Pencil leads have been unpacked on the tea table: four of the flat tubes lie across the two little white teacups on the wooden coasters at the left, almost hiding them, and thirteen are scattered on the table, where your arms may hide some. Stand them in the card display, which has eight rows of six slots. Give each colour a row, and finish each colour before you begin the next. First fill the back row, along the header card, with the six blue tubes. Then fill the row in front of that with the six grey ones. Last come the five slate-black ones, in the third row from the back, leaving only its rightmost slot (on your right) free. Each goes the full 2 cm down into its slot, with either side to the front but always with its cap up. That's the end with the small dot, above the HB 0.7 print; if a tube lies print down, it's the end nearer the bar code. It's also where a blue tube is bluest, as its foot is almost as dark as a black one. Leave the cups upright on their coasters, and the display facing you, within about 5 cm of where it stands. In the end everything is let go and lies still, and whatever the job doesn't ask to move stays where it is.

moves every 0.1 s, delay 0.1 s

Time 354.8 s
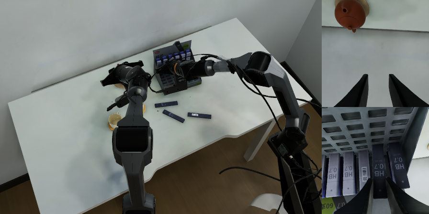C557 R509760468472568568406494467017 L459725433457562565417501444026

R481500504496506496490
R484497502498503499490
R487498502
R489498501500499503490
R489498500500499504490
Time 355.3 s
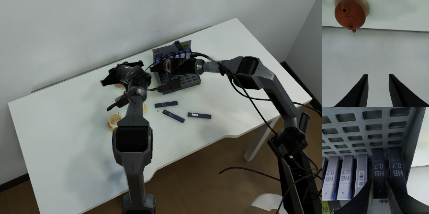C557 R506761470483573566403501474017 L459725433457562565417501444026

R491498501500498504514
R492497502500496504509
R491497502500495504505
R490490503501495505500
R493481497502496506500
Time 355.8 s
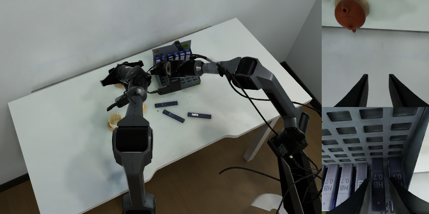C557 R506765469483575564404502472026 L459725433457562565417501444026

R497475490502497506500
R505463486503500507500
R509451486504502509500
R503454491504501509500
R507453501505502510500 L509506498498498496507
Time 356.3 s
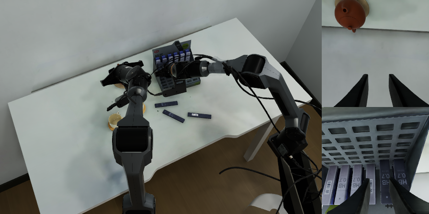C557 R512762464483575564404502472026 L459725433457562565417501444026

R513453508505503509500 L517513496496496492507
R520449513506505509500 L523517494494495488500
R512455512505503509500 L521514498496496490500
R515455514505504508500 L523514498495497490500
R518454514505504508500 L525516498494496490500
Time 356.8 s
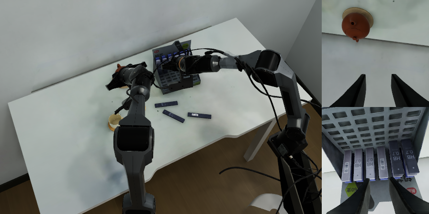C557 R519751465482572567403497477026 L464729431459569560421507439032

R524450516506505509500 L529518497493495488500
R517458513505504508500 L523515498495497491500
R517457513506504508500 L523515497495497490500
R520455513506504508500 L524515497494496489500
R525451514507505509500 L529518496493495487500
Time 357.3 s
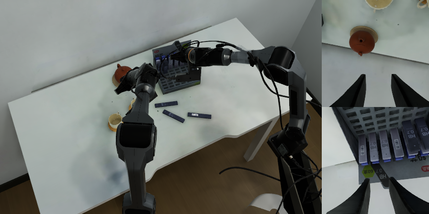C557 R528741468484570570402494483026 L471735429465578552426512433032

R518457513506504508500 L524514498495497491500
R519458512506504508500 L524514497494497491500
R522456512506504508500 L525515497494497490500
R528452513507504508500 L529517496493495487500
R520459510506503507500 L524513497495497490500
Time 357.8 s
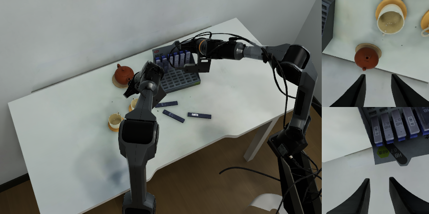C557 R538731472485566574401489490026 L480740427473586544432516428032

R521459509506503507500 L524513497495496490500
R523458509507504508500 L526514497494496489500
R529453511507505509500 L530516496493495487500
R521460509507503508500 L524513497494496489500
R522459508507503507500 L525513497494496489500
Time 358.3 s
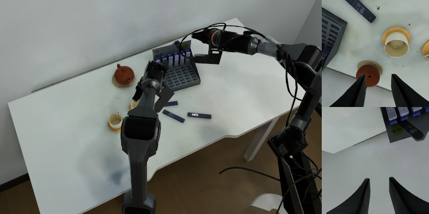C557 R549721476487562577401485496026 L488745426483592536439519423032

R525459508507503507500 L526513497494495489500
R530454509508504508500 L530515496493494487500
R522460507507503507500 L525512497495496490500
R521460506508503508500 L525512497494496490500
R524458506508504508500 L527513497493495489500
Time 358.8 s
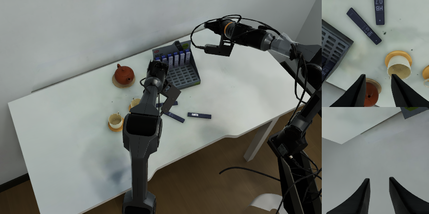C557 R559711479490558581402481501026 L496750424494596528446520418032

R530454507509505509500 L531514496492494487500
R522460506508503508500 L525511497494496490500
R510469503507500506500 L530513496493495488500
R501477501505498505500 L536517495491494485500
R497480500505498505500 L544520494488492481500
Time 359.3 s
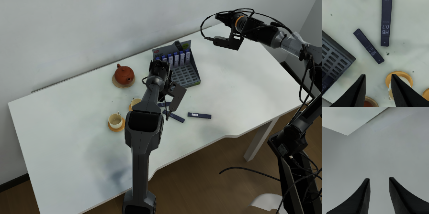C557 R569704481493554584403477507026 L504755422505598519455520413032

R497479501505498505500 L547521493487491480500
R497478501505498505500 L547520493487491480500
R497481501505498504500 L547519493487491480500
R498486501504499503500 L546519493487491480500
R499491501 L545518494487491480500
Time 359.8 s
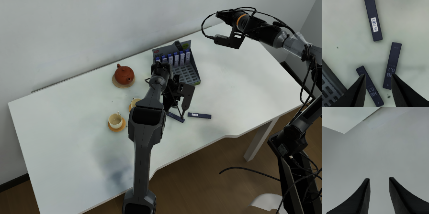C557 R568701480490552585403474505026 L519763420528596506470514406032

R500495501 L533512496490494485500
R500497501 L529510497490494486500
L527510497491494486500
L523509498492494488500
L517511499493495490500
